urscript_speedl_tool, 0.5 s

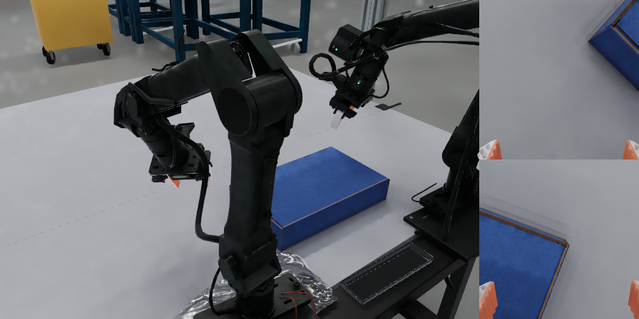R 254 475 996, -26 94 20, 57 -2 82, 75. L -101 504 757, 28 88 39, 95 -20 -23, 68. Camera 625, 0 51 86, 100 0 0

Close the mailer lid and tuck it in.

speedl(in_tool([-0.047, 0.140, -0.032, -0.15, 0.07, 0.40]), a=5) # right
rq_move(4) # right
speedl(in_tool([-0.019, -0.009, -0.036, 0.27, -0.09, -0.35]), a=5) # left
rq_move(5) # left
